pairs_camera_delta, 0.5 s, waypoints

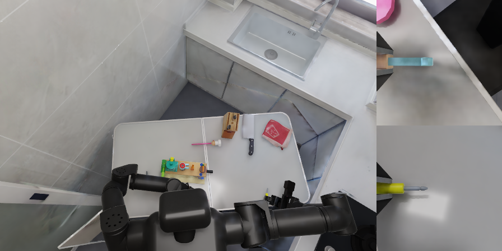R 465 429 1260, -24 12 96, 90 40 18, 14. L 5 422 1270, 6 32 95, -85 -47 21, 19. Camera 1373, 0 -35 -93

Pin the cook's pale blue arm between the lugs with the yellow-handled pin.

R: position x=-74 y=-29 z=-39 rotation rx=+4.4 ry=-12.5 rz=+5.4 grip=-14 | L: position x=+11 y=-56 z=-63 rotation rx=+4.8 ry=+12.9 rz=+10.5 grip=-14
